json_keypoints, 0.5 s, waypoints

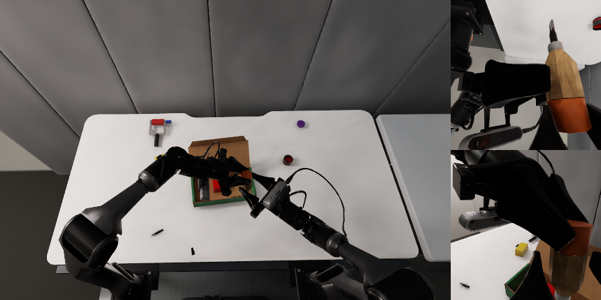R 261 -70 273, 64 77 -6, 76 -64 -6, 55. L 269 -58 304, 1 -86 -50, 99 9 -13, 32. Camera -46 5 1025, 49 -1 -87, 0 -100 1
{"right": {"points": [183.7, -162.2, 280.1, 231.8, -46.0, 275.3, 289.3, -94.4, 270.9]}, "left": {"points": [267.8, 45.2, 364.6, 294.6, -56.2, 300.7, 243.1, -60.6, 307.4]}}

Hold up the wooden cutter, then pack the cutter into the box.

{"right": {"points": [186.3, -160.1, 277.9, 248.3, -55.8, 270.9, 277.9, -80.8, 268.6]}, "left": {"points": [267.9, 45.3, 364.9, 288.1, -56.6, 301.8, 249.8, -59.9, 306.8]}}
